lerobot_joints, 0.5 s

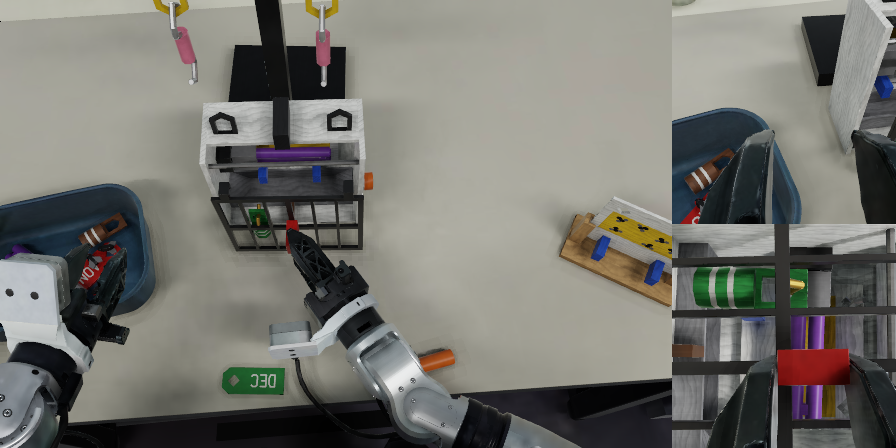R joints -26 -21 57 -4 -61 30 -6, 322 32 95, 85 52 -2, 0 2 100, 24. L joints -1 47 37 -47 -79 65 16, 280 208 187, 92 -20 -34, -21 -98 0, 30. Camera 64 3 709, 41 -2 -91, -6 -100 0
{"right_j1.pos": -25.5, "right_j2.pos": -20.9, "right_j3.pos": 56.9, "right_j4.pos": -4.5, "right_j5.pos": -61.2, "right_j6.pos": 30.3, "right_j7.pos": -6.4, "right_grip.pos": 30, "left_j1.pos": -0.6, "left_j2.pos": 47.2, "left_j3.pos": 37.4, "left_j4.pos": -47.0, "left_j5.pos": -78.9, "left_j6.pos": 64.9, "left_j7.pos": 16.1, "left_grip.pos": 37}

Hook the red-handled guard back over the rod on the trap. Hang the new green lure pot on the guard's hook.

{"right_j1.pos": -27.5, "right_j2.pos": -18.7, "right_j3.pos": 56.7, "right_j4.pos": -1.0, "right_j5.pos": -59.8, "right_j6.pos": 28.8, "right_j7.pos": -7.0, "right_grip.pos": 0, "left_j1.pos": -0.7, "left_j2.pos": 47.4, "left_j3.pos": 37.1, "left_j4.pos": -46.8, "left_j5.pos": -79.3, "left_j6.pos": 65.0, "left_j7.pos": 16.1, "left_grip.pos": 37}
